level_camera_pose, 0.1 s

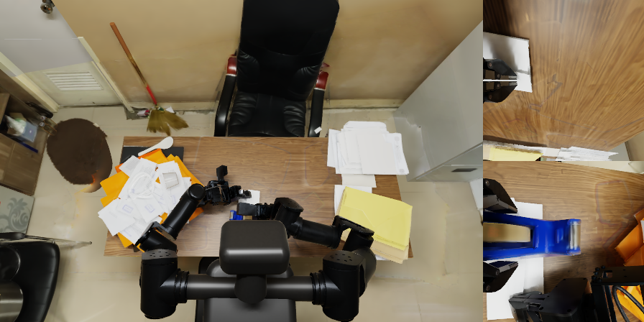R 42 1260 219, -41 91 3, 8 0 100, 63. L 37 1308 334, 72 68 12, 68 -73 11, 2. Camera 1342, 0 93 36, 100 0 0
R511815305459591503508500600063 L509827333572568512568427511002

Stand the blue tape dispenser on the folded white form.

R511815305459591503508500600092 L509827333572569512568427511003
